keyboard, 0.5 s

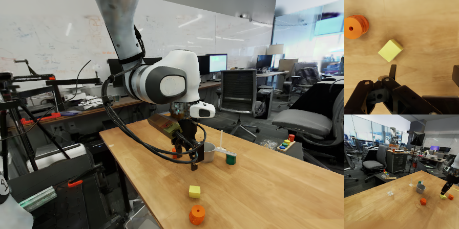R 29 311 426, -1 100 -1, -52 1 85, 80. Camera 403, -2 31 95, 100 6 0

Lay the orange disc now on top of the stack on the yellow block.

> d17 f38 s93 q4
